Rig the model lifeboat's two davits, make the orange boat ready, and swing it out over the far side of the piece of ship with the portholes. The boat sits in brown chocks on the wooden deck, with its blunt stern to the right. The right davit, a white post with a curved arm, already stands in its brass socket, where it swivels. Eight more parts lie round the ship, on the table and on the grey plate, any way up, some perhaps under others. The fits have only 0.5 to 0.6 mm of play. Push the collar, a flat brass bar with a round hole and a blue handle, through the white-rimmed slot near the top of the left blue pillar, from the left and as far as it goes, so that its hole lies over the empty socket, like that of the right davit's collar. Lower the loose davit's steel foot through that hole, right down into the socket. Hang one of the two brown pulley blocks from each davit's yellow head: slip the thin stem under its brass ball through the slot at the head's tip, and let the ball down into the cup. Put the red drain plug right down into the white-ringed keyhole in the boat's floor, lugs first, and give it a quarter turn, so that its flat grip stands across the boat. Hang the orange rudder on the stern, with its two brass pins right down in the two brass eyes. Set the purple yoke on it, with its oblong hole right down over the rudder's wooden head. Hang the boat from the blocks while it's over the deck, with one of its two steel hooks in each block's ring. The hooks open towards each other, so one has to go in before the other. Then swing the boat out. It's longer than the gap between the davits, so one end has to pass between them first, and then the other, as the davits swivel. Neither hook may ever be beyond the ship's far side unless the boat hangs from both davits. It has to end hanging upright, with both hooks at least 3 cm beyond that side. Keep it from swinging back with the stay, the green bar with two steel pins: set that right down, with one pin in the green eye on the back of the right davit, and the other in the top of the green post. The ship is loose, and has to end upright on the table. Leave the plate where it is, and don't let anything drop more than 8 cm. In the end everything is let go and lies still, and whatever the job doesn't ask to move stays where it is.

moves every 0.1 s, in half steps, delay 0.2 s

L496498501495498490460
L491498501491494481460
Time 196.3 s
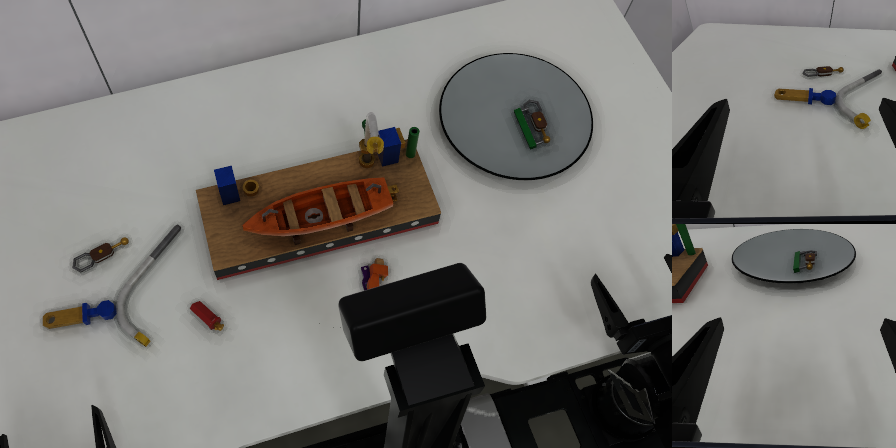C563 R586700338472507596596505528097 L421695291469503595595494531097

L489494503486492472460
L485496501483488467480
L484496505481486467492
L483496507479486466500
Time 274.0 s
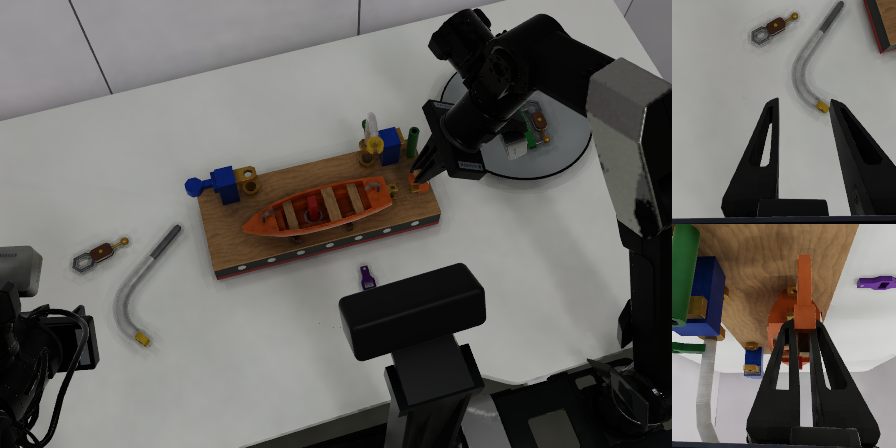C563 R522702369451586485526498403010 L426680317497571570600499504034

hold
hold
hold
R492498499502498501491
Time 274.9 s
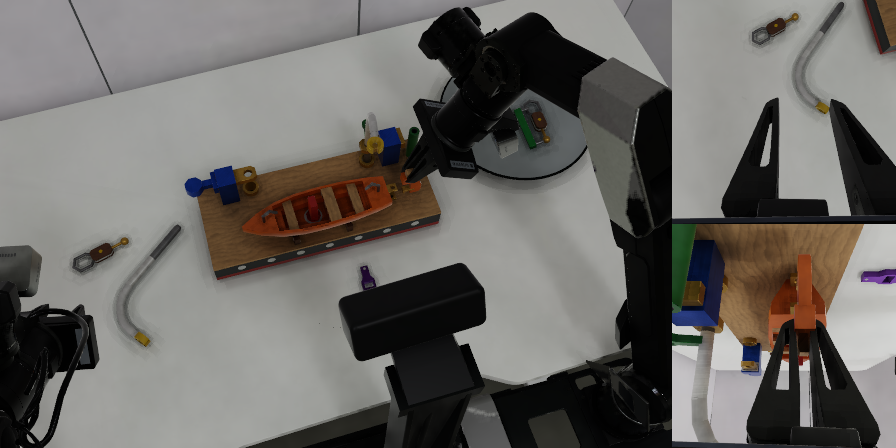C563 R520702369451586485528498404010 L426680317497571571600499505034

hold
R497500503
R497500503
R497500503
hold
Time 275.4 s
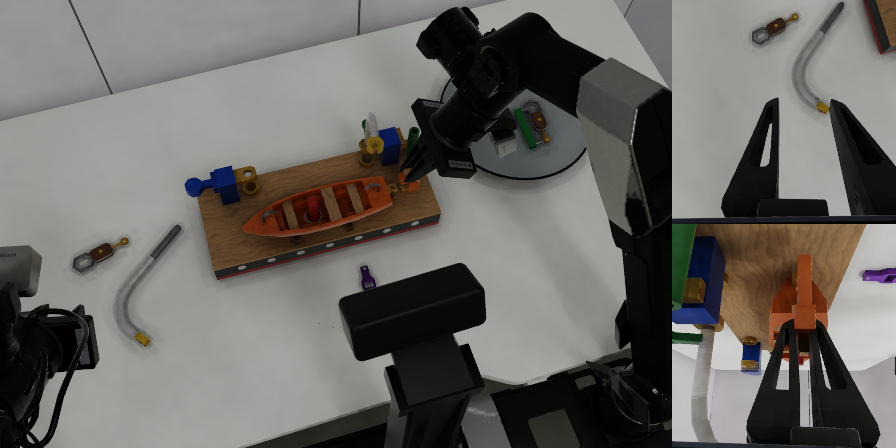C563 R519702370451586485528499404010 L426680317497571571600499505034

hold
hold
hold
R497502497
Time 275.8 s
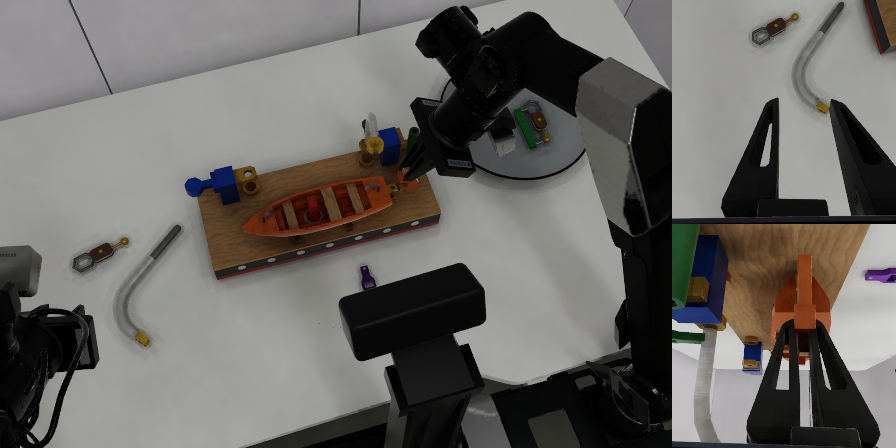C563 R519702370451586485528499404010 L426680317497571571600499505034

R493502496
R489502494
R487500496
R487504496
R489506496
R494510498
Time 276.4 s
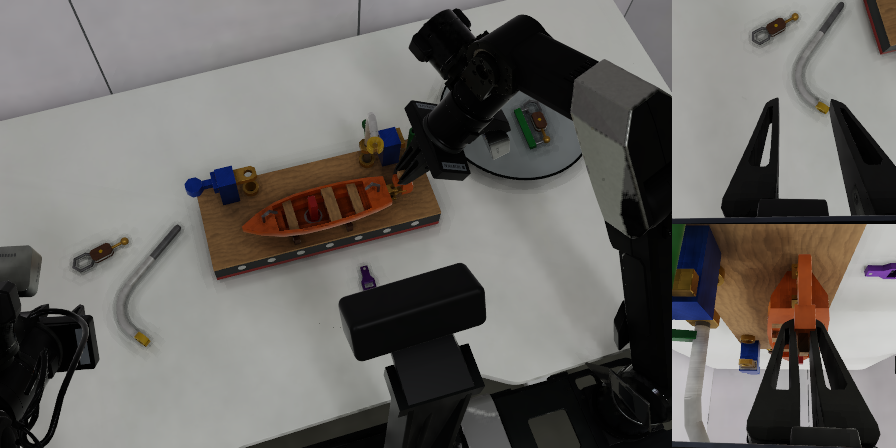C563 R517702369451586484528499404010 L426680317497571571600499505034

R498514499
R502516501
R500516500
R500512500
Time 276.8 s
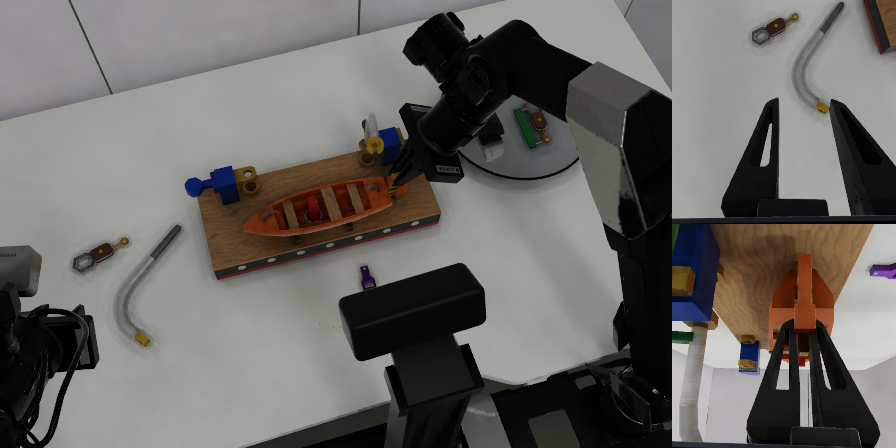C563 R515703369450585485529500404010 L426680317497571571600499505034

R501508498
R501504498
hold
hold
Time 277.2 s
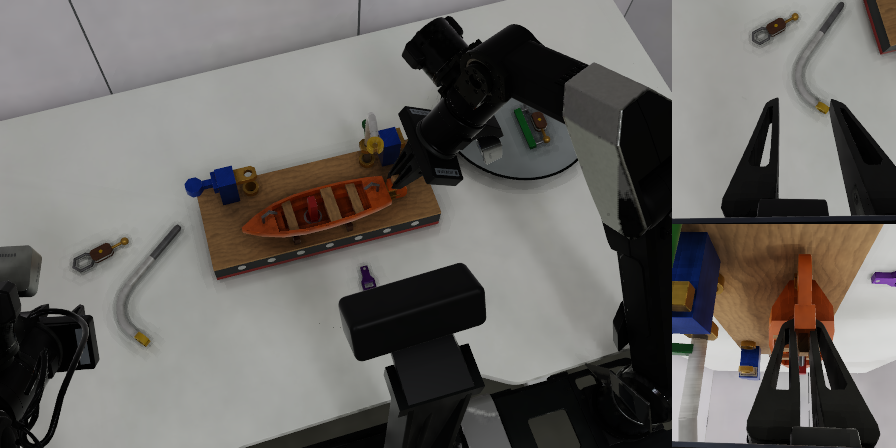C563 R515705369451586485528500404010 L426680317497571571600499505034

R500500500500500500514
R500500500500500500513
R500500500500500500511
hold
R511482506
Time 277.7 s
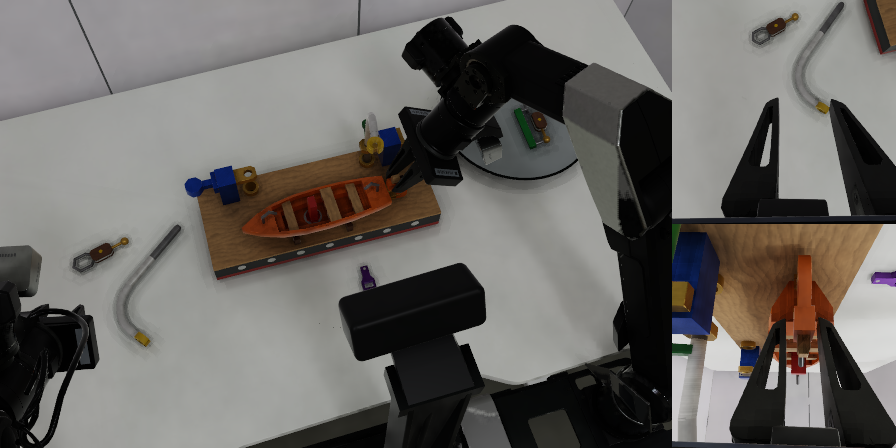C563 R515705369451586485528500404021 L426680317497571571600499505034

R524464510
R525456514
R524458516
R514474509
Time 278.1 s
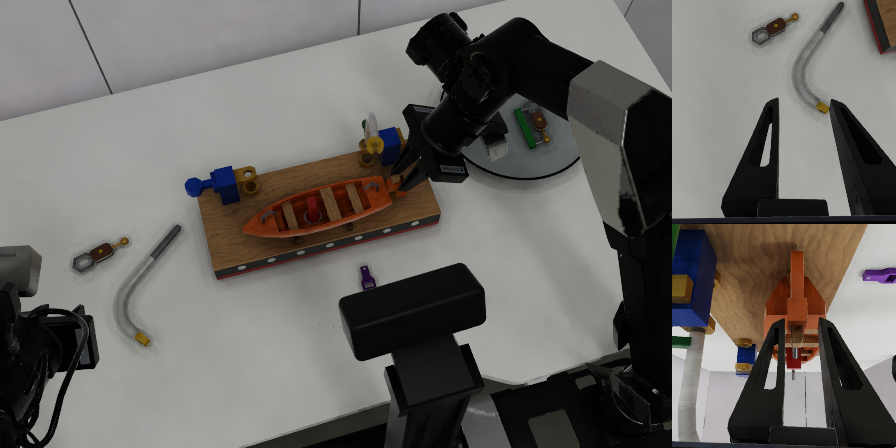C563 R517702369452586484529498404022 L426680317497571571600499505034

R506488506
R503496503
R503496503
R503496503
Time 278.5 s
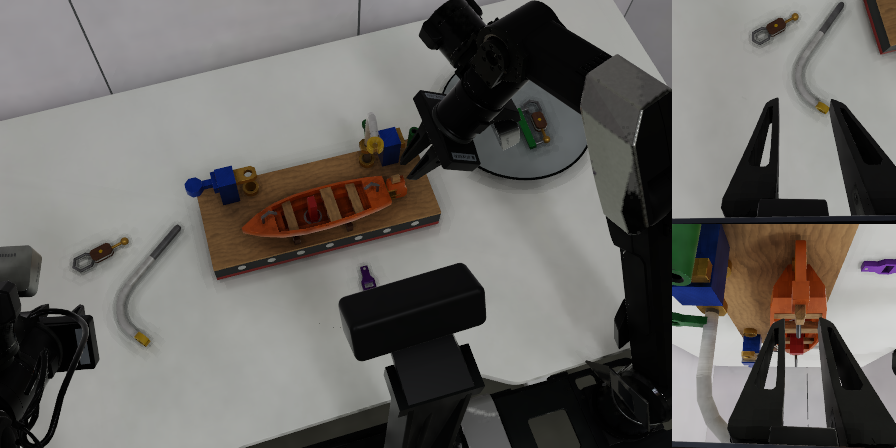C563 R520698370451586484529499404022 L426680317497571571600499505034

R503496503
R501498503
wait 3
R495502490508492494510
R490504478514484488510
R486502466519476485506
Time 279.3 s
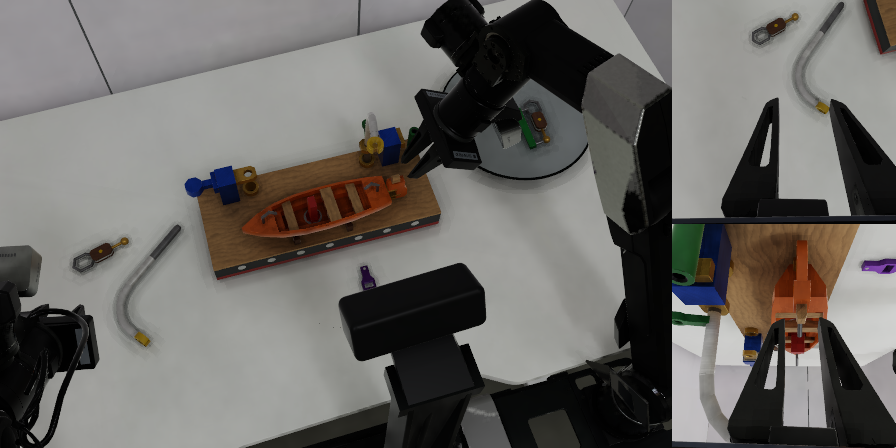C563 R520698370451586485529500404024 L426680317497571571600499505034

R483500461522472484500
R485498462524470484500
R487496462524470484500
R488496465522472484500
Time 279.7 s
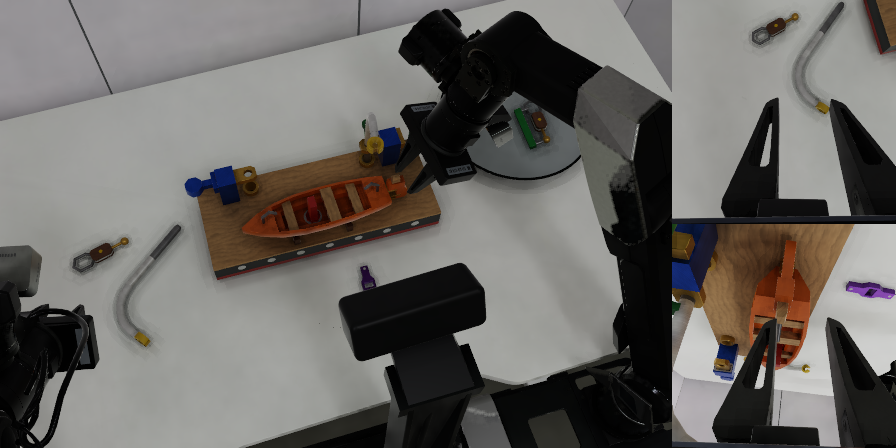C563 R518699366462592490544508410031 L426680317497571571600499505034

R488494465522472484500
R489494467524470484500
R490492465523470486500
R490492465523472486500
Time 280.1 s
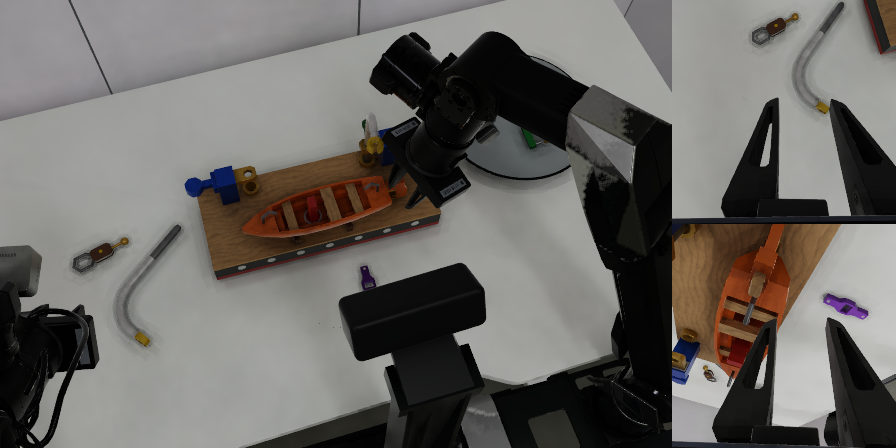C563 R517699360474597499561516422031 L426680317497571571600499505034

R489492467524472484500
R489496467522470484500
R489498467521470486500
R489504467521472486500
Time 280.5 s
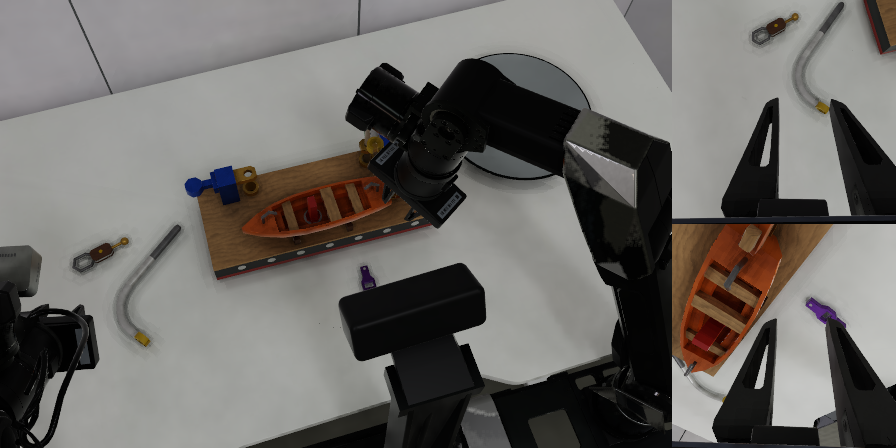C563 R516697355484598511577520439031 L426680317497571571600499505034

R489506467524472484500
R487516469522470484500
R485520468522470484500
R485526468522472482500
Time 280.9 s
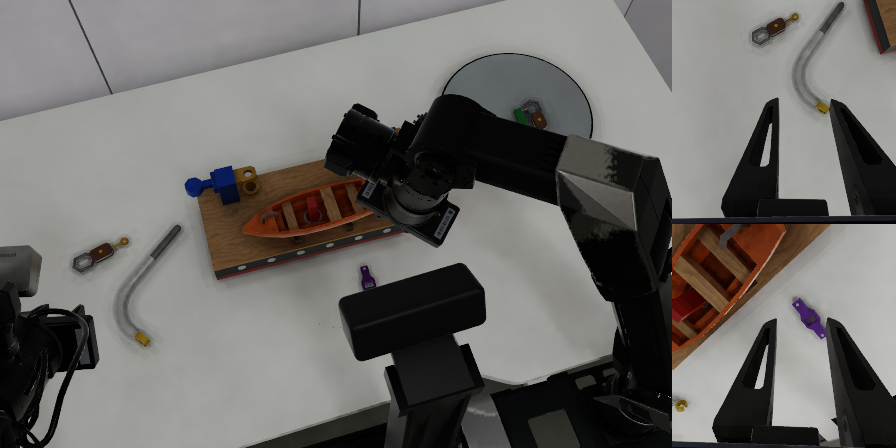C563 R514698350490597524589519458031 L426680317497571571600499505034

R486528466522472482500
R488528465522470484500
R488530465522470484500
R491528463522472482500
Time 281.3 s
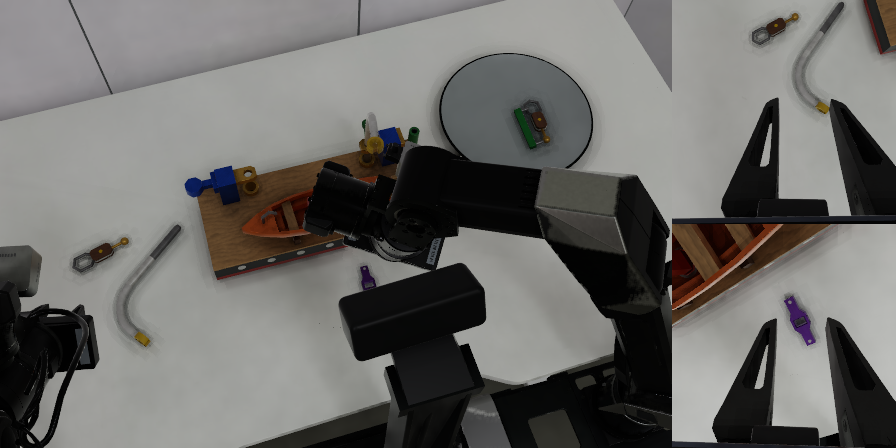C563 R512701345495592538597514478031 L426680317497571571600499505034

R491528463522472482500
R492528464522470484500
R494526467521472486500
R498516474514482490500
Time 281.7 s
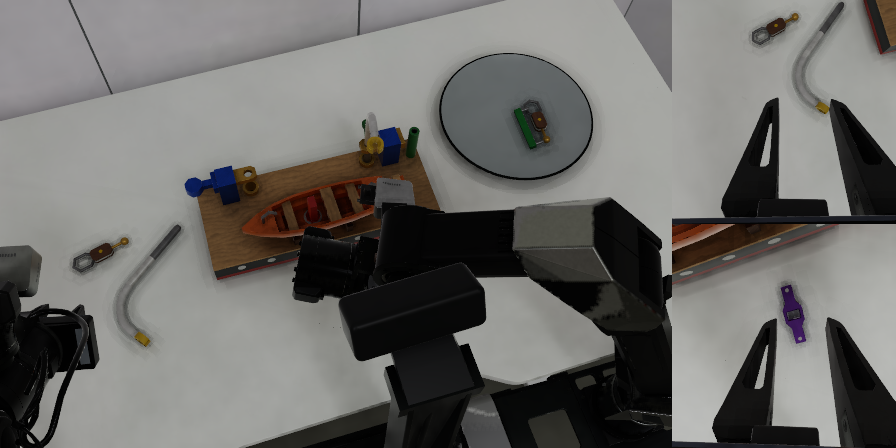C563 R510706340497586551600505498031 L426680317497571571600499505034

R498512479513486492500
R497510482513486492500
R498512479513484493500
R498512480511486493500
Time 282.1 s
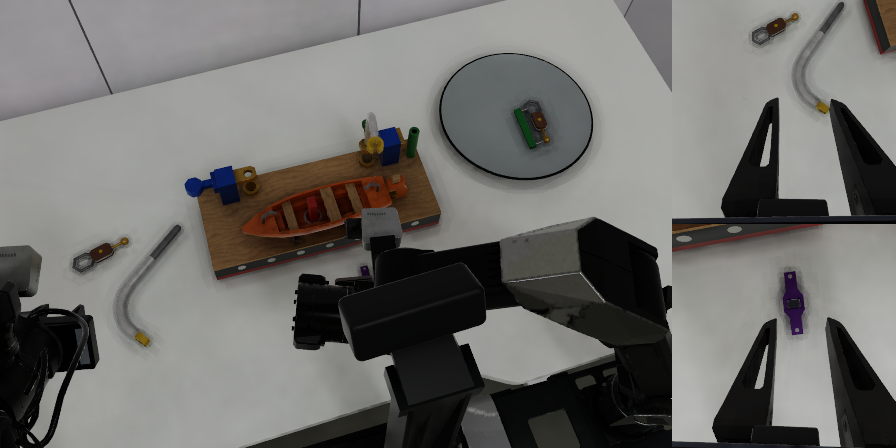C563 R509709336495580560599498511031 L426680317497571571600499505034

R500508485508492496500
R498506487508492496500
R500506485510488495500
R499508485510488495500
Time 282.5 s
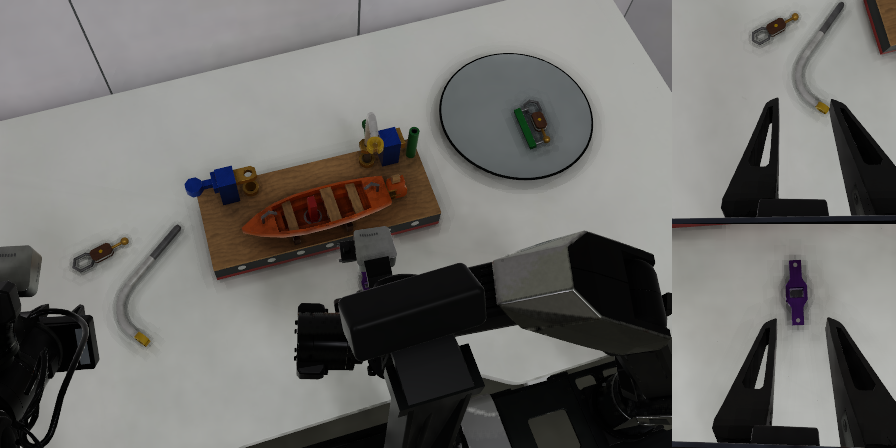C563 R509710334494577564598493518031 L426680317497571571600499505034

R499506489505494497500
R500502494
hold
hold
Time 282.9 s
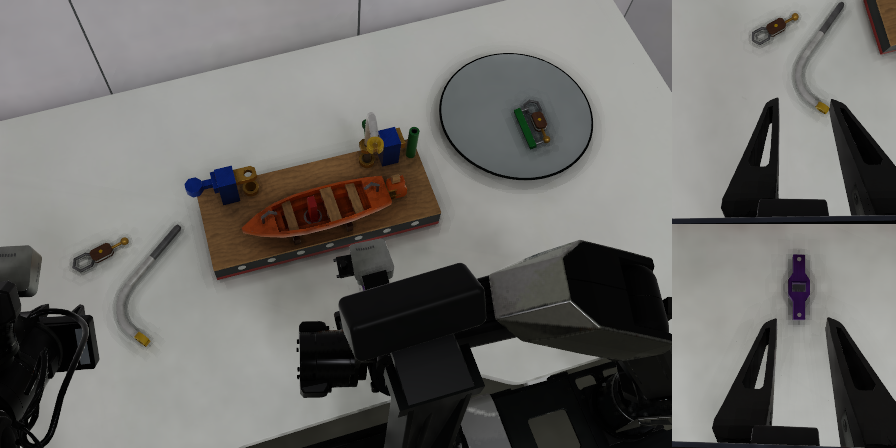C563 R509711332492574567597490522031 L426680317497571571600499505034

hold
hold
hold
hold
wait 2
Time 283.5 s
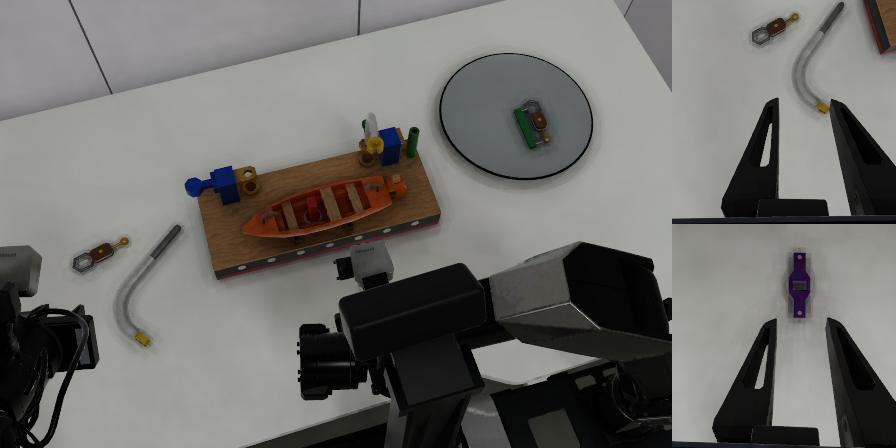C563 R509711332492574567597490523031 L426680317497571571600499505034

R500516506501500504495
R501530511501500509495
R506540514501500509491
R506536514501502509493
R506530514502502507500
R505516510
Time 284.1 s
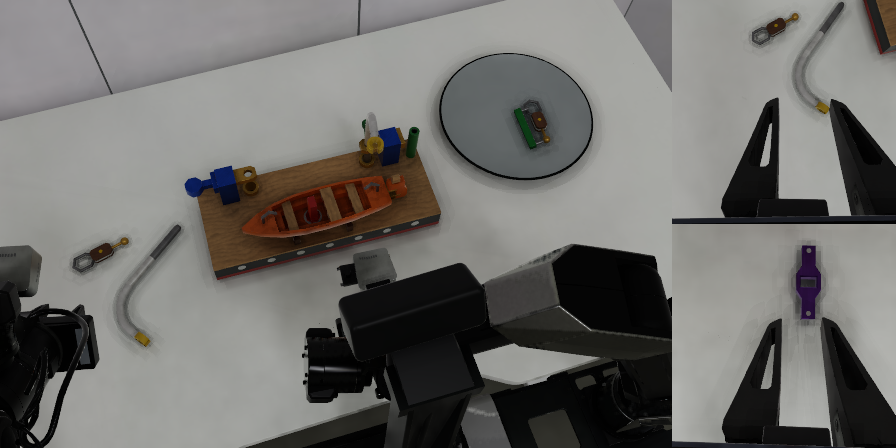C563 R508717332487573567597495523024 L426680317497571571600499505034

R503514511
R500512513501502503500
R500514515
R503510511
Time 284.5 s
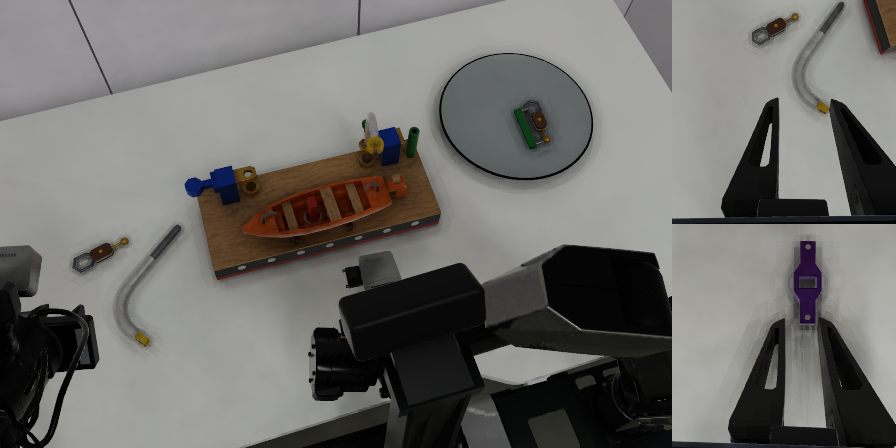C563 R509721334485572568597498523021 L426680317497571571600499505034

R501510511
R500510513
R499512516
R500510513
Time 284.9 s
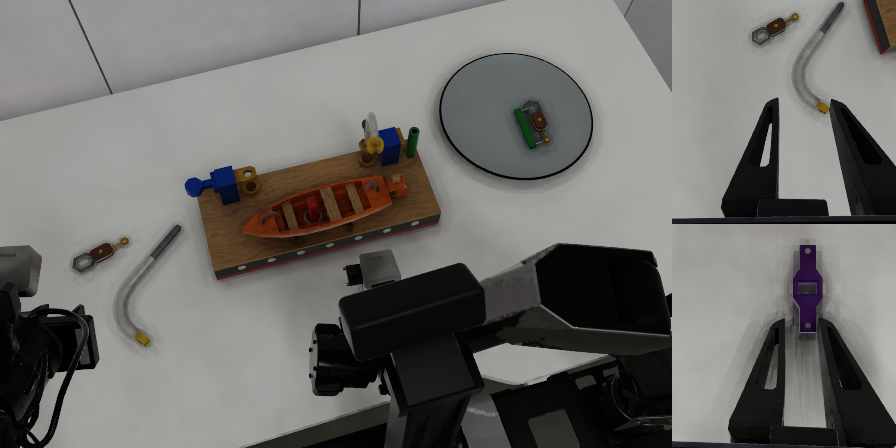C563 R508722335485571569597499523021 L426680317497571571600499505034

R502506507
R501502504
R501502504500500500479
R501502504500500500479
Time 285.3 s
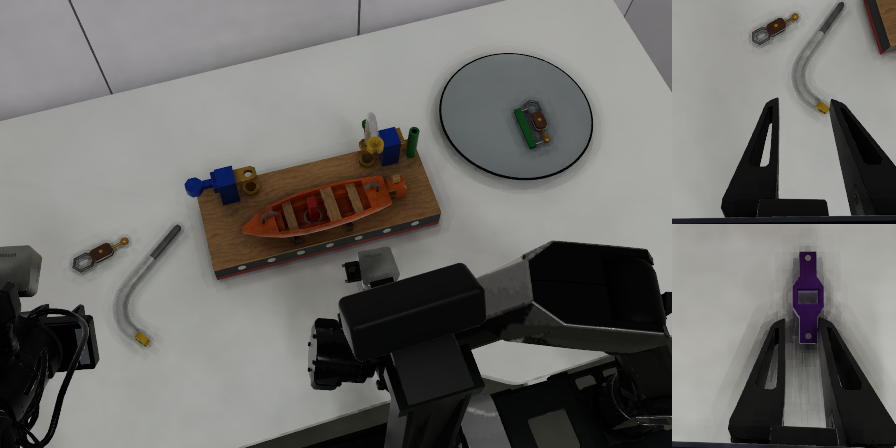C563 R508724337485571569597498523021 L426680317497571571600499505034

R503502503500500500491
R503502503498500499492
R501502503498500499492
R502502501
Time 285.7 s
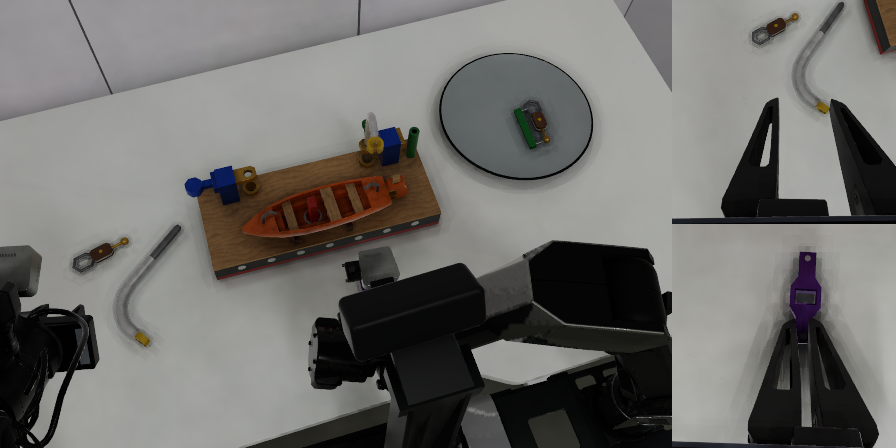C563 R508724337485571569597499523009 L426680317497571571600499505034

hold
hold
hold
hold
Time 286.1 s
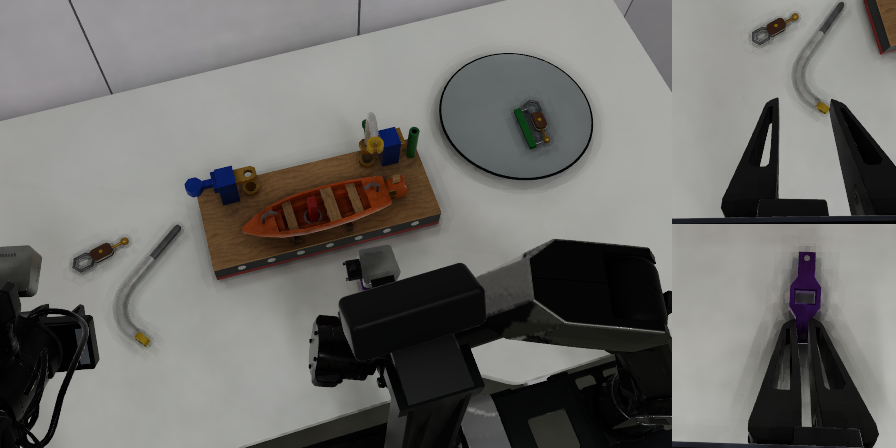C563 R508724337485571569597499523009 L426680317497571571600499505034

R500482500
R500464500
R499444510
R493428523
R497418543498498506492
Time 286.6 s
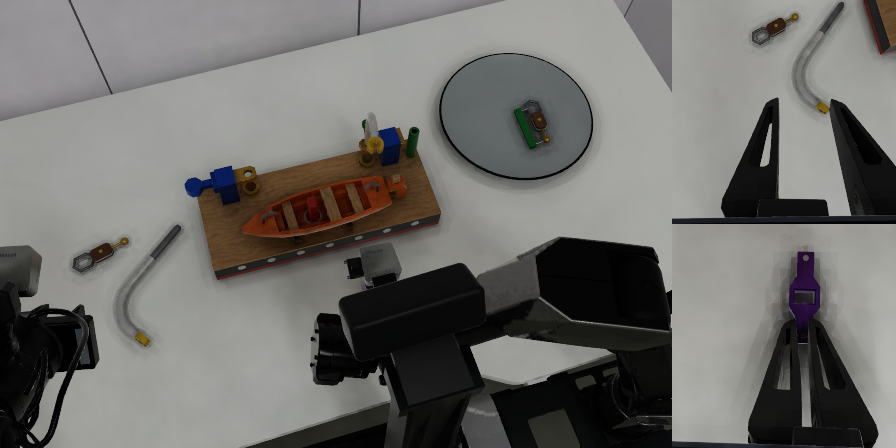C563 R510721337487572568597496523009 L426680317497571571600499505034

R500416559498496506492
R511414573500498506492
R516418574502498507492
R521432574505496506492
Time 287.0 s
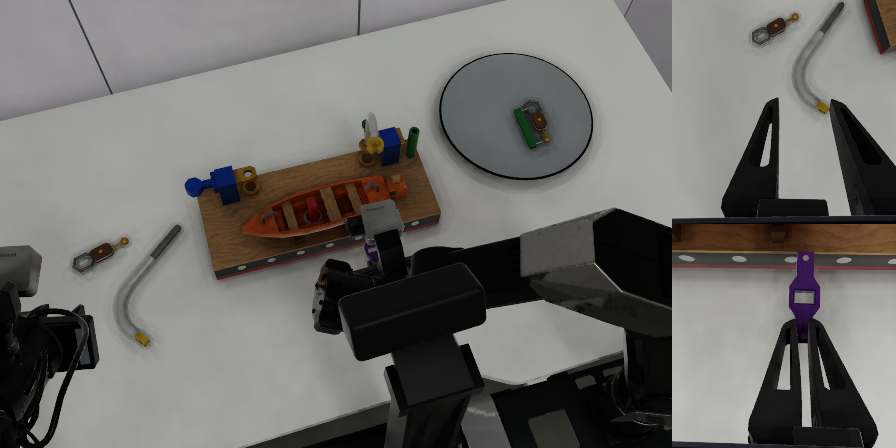C563 R510709345484574566596496527009 L426680317497571571600499505034

R521450565505496506492
R519462554505498506492
R513474533505500506492
R511480526505500504492
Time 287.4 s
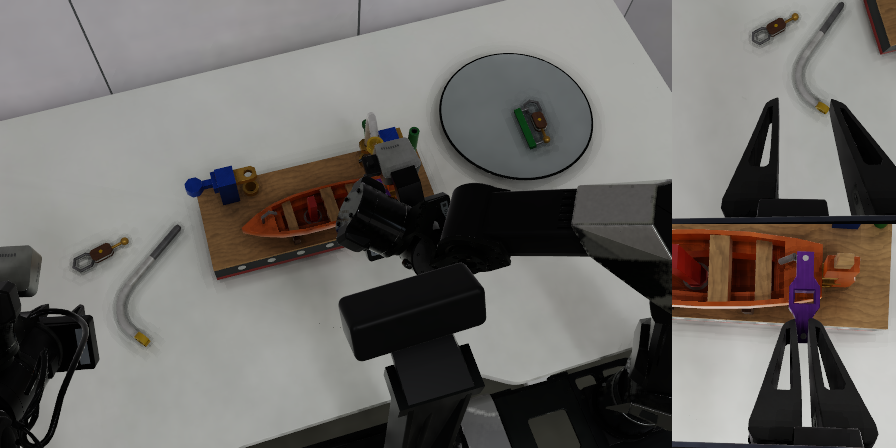C563 R514699358481573565595497531009 L426680317497571571600499505034

R511482524
R512482527505500504492
R511482524505500504492
R509486518
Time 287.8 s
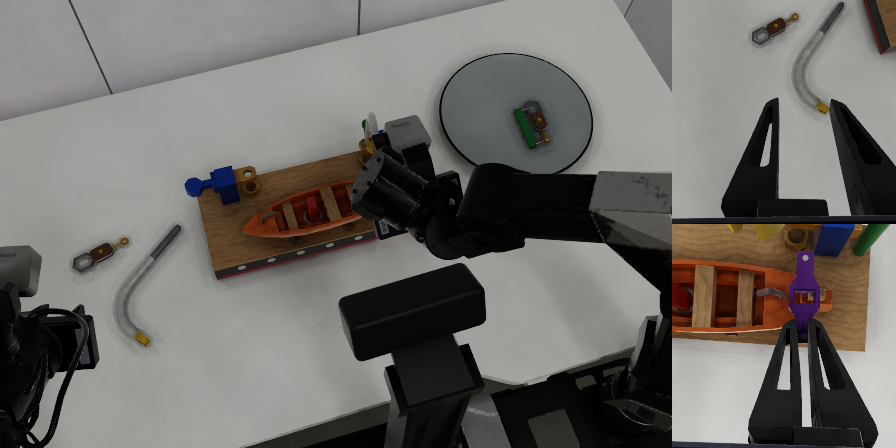C563 R516696363479572566595497532009 L426680317497571571600499505034

R503494509
R501502504
R499508502
R499508502
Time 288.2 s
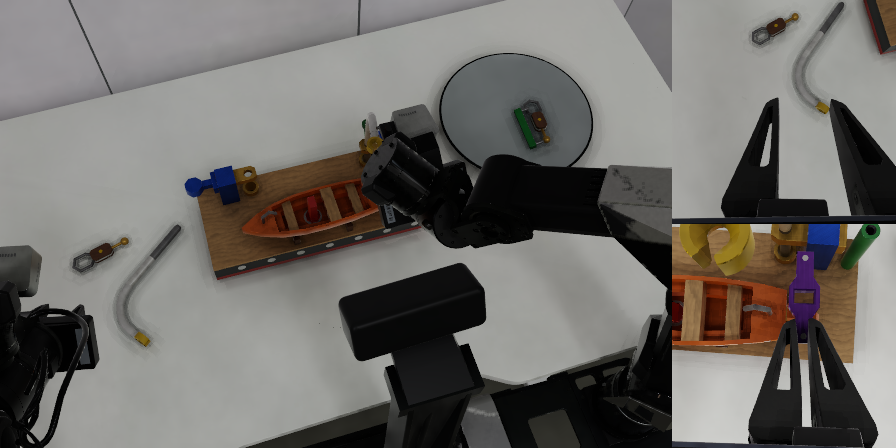C563 R517696366479571567595498532009 L426680317497571571600499505034

R499504502
hold
R499494502
R499492504
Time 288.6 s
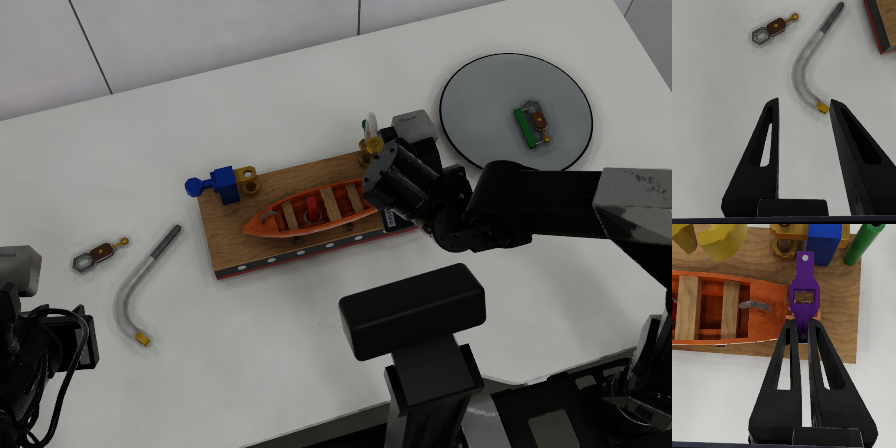C563 R517698366479571567595498532009 L426680317497571571600499505034

R499492504
R499494502
R499496502
R498496499
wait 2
R499504497498502499492
R497510495496504499492
R498510493
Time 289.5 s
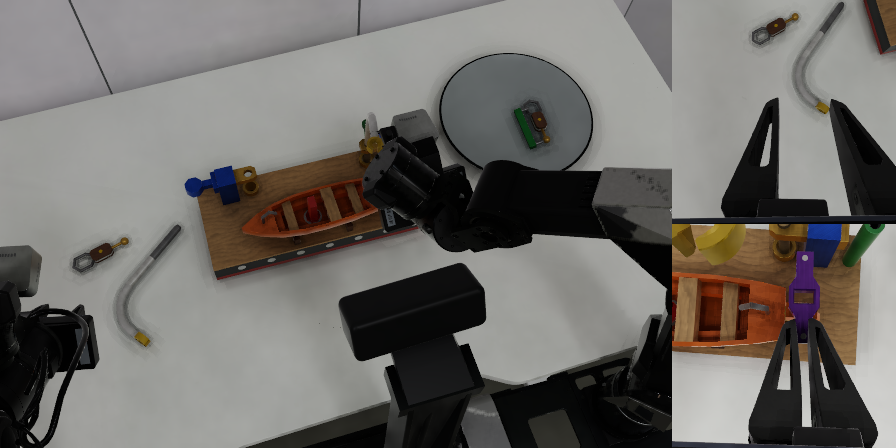C563 R517698366479571567595498532009 L426680317497571571600499505034

R497508495
R497504495
R499504497
R499504497
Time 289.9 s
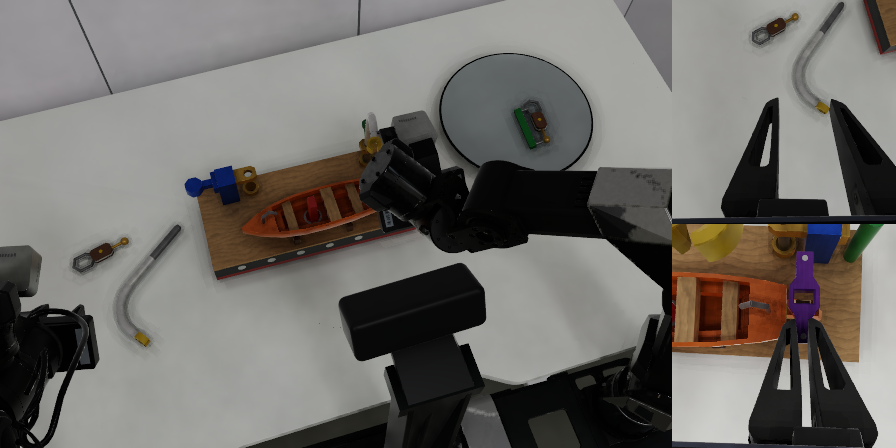C563 R517699365480572567595499530009 L426680317497571571600499505034

R499504497
R499502497
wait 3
R500504500501504503492
R502506501505506504492
R500504500506504502492
R501504498
hold
hold
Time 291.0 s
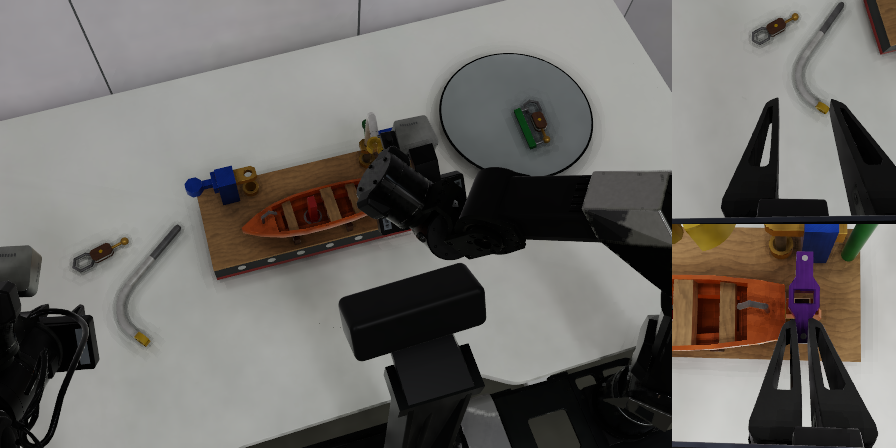C563 R517699365481570569596499528009 L426680317497571571600499505034

hold
hold
R500504500497500501492
R503508499
R502510501
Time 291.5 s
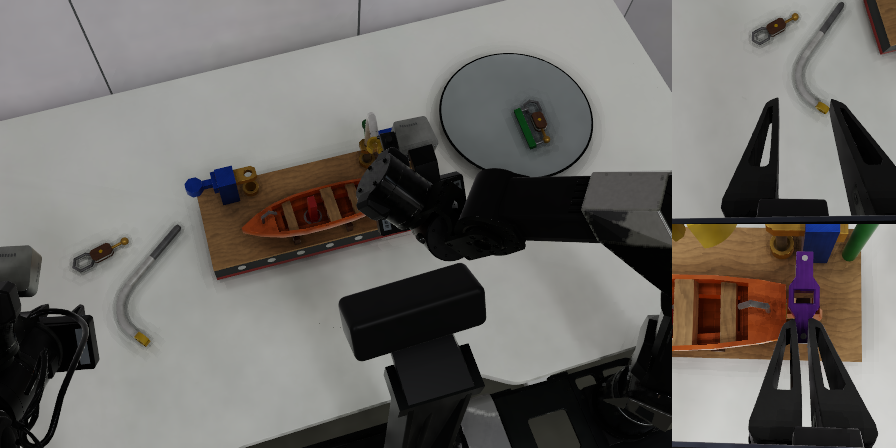C563 R517699365481570569596499528009 L426680317497571571600499505034

R502512501
R500512500
R502516501
R502512501
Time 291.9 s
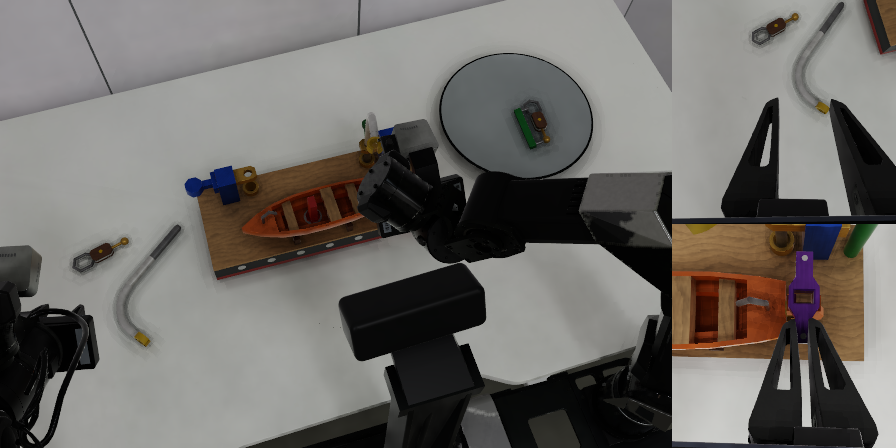C563 R517701365481570569596499527009 L426680317497571571600499505034

R502506501
hold
hold
R500500500498500499514
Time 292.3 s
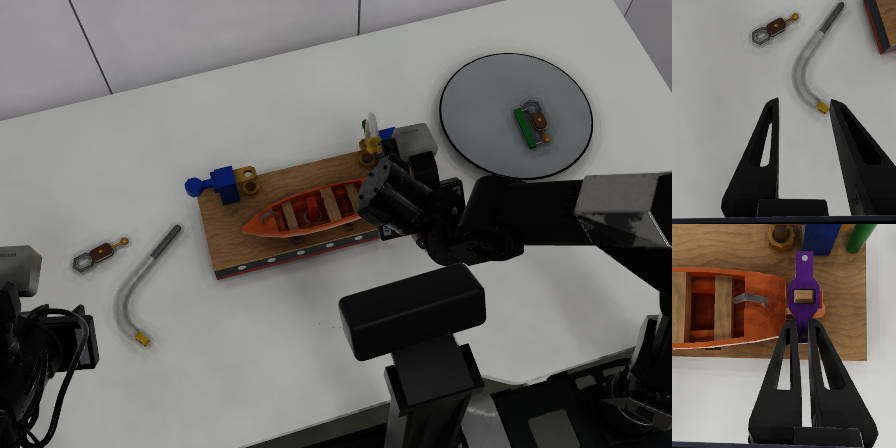C563 R517702365481570569596499527009 L426680317497571571600499505034

R499500497500500500513
R499500497500500500510
R498498499
R504484487
R508470473
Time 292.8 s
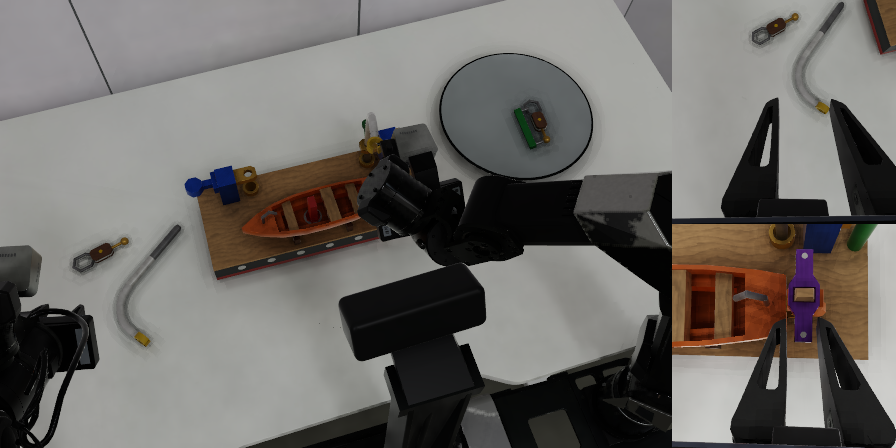C563 R517703365481570569596500528020 L426680317497571571600499505034

R506460466
R503458470
R502474482
R500486494
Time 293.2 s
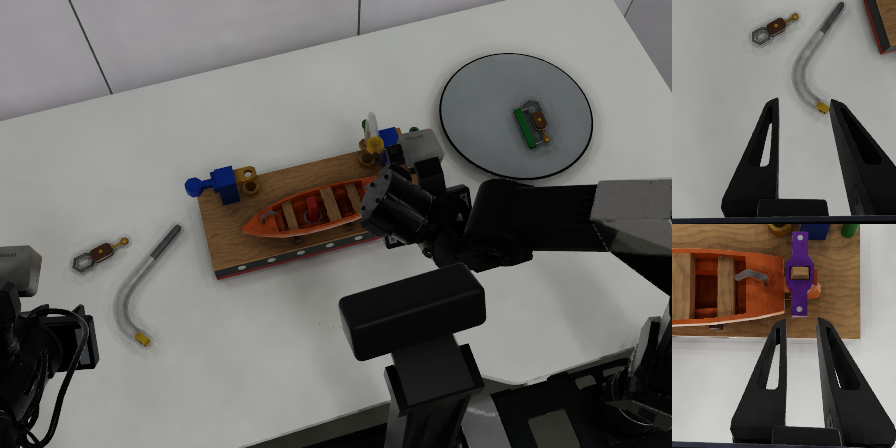C563 R519699360482571568596499527020 L426680317497571571600499505034

R500494500
R500494500
R500496500
R500496500
R498496499
R498496499
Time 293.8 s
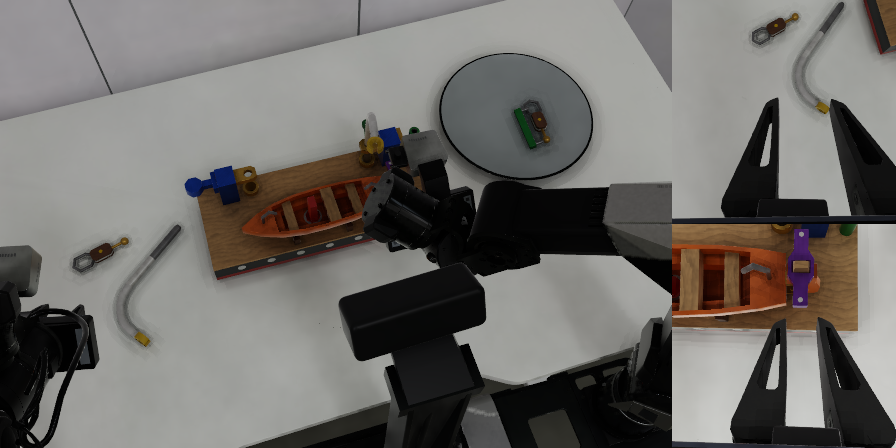C563 R519697359481571568596499527020 L426680317497571571600499505034

hold
hold
hold
R516496509498498499500 L501504504496492492500
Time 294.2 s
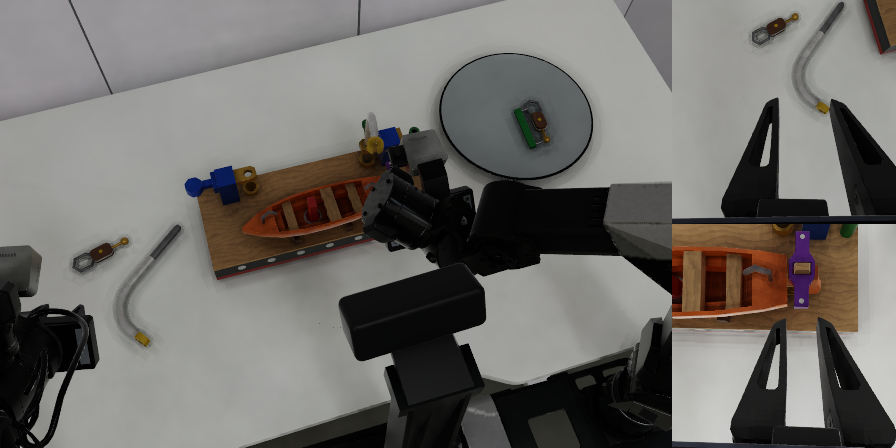C563 R519697359481570568596499528020 L426680317497571571600499505034

R531492516496498499500 L501508509495486484500
R553484525492498498500 L502512513492482479500
R566482529490496497500 L500514515491480476500
R559484527494498498500 L501510511493484483500
R562484522496498501500 L499510510492484485500
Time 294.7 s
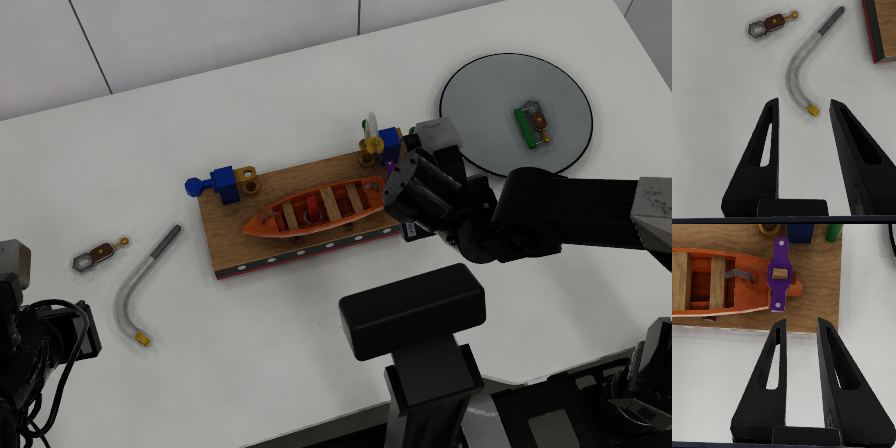C563 R524694361479573565595499531020 L426681319498573569598488516034

R568486517494494500500 L501510511493482483500
R569482520494496500500 L501510511493484483500
R571478514496496501500 L501512511492484485500
R575480507497494501500 L499512510493482483500
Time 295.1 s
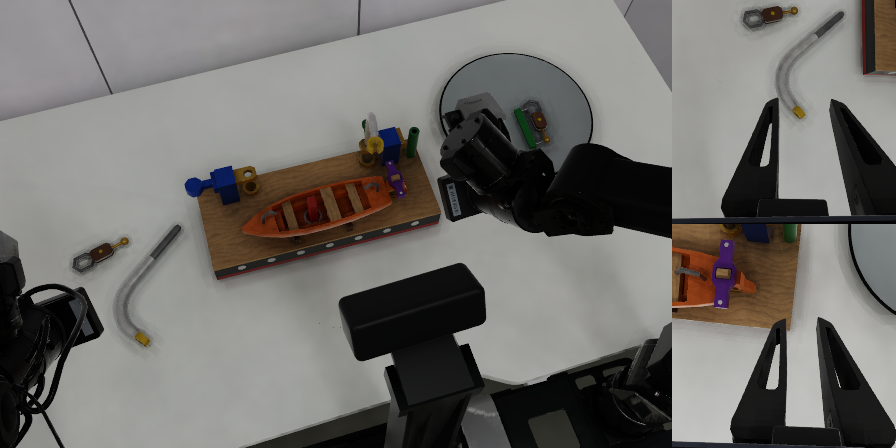C563 R536691365476575561593500536020 L426682321499576565593477528034

R572482504497496501500 L501512511492484485500
R572478498501494503500 L501512511492482485500
R574478492503490503500 L501512511491480482500
R568480490503494503500 L501512509492484485500
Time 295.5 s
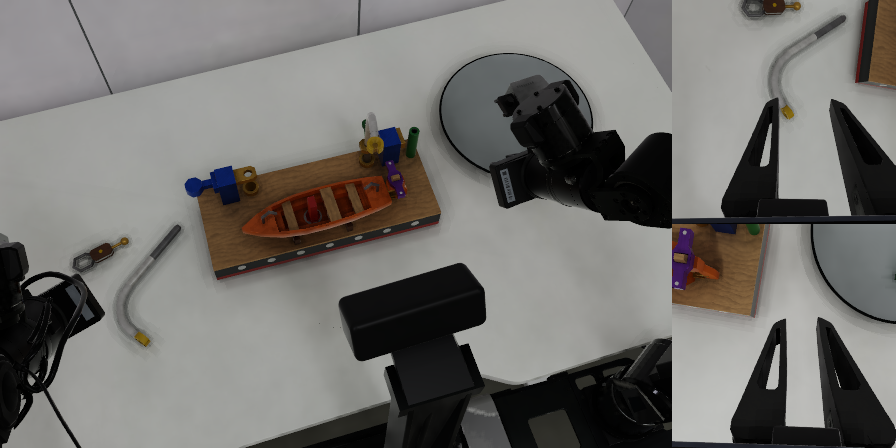C563 R548686366472576559591501542020 L426684322499578562586468541034

R565480487505496504500 L501514511491480482500
R563480480508492502500 L500516513490474478500
R557484480508494502500 L501518515490472478500
R543486484508496502500 L501520515488472477500
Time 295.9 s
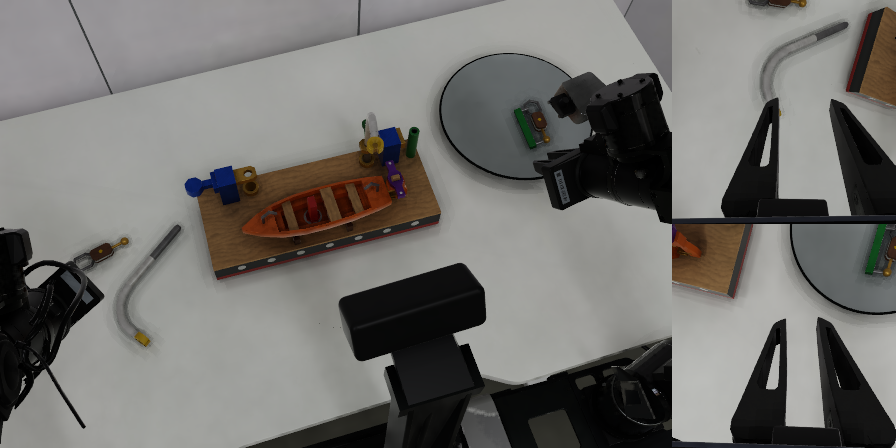C563 R560682363466573559587501550020 L426686324500581559574460555034

R522498490 L502520513488472477500
R509504497 L500520515488472479500
R503504499 L500520513488472479500
R502504501 L501520515488470479500
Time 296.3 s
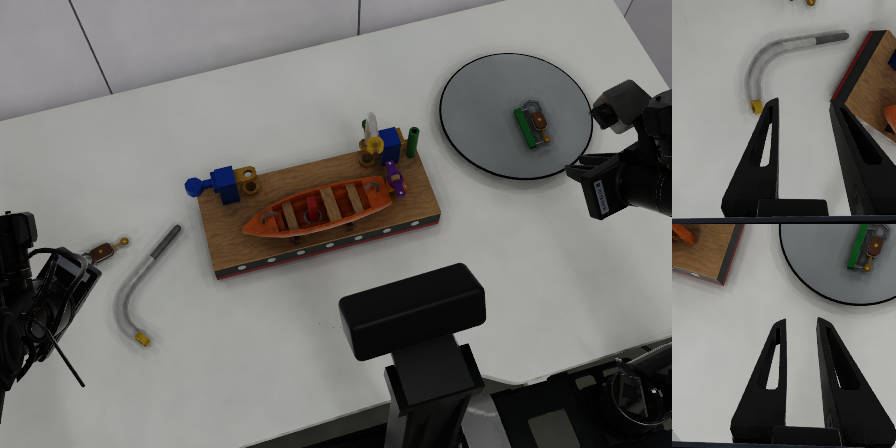C563 R566679361463570561585500552020 L426689327502584554554454571034

R502504501 L502520513490470480500
R502504501 L502520513489470482500
L502520513489470482500
L502520513487470481500
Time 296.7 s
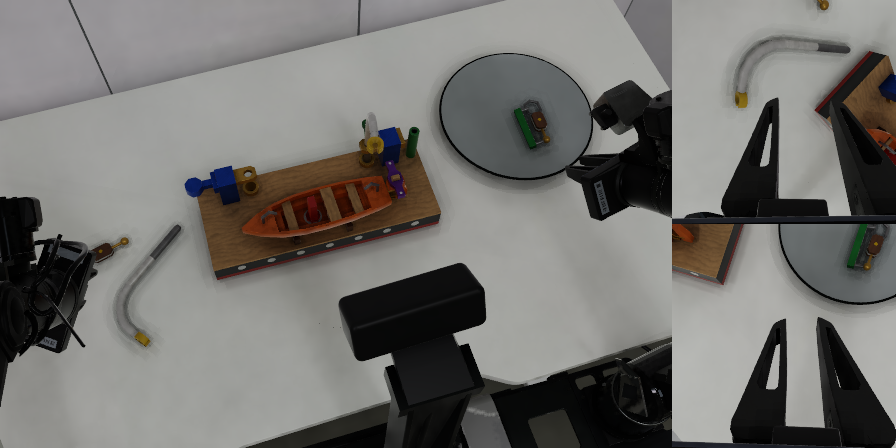C563 R566679361463570561585500552020 L426692329503587548530453583034

L502522513486470483500
L502522513486470483500
L503524511486470483500
L503524511488468484500
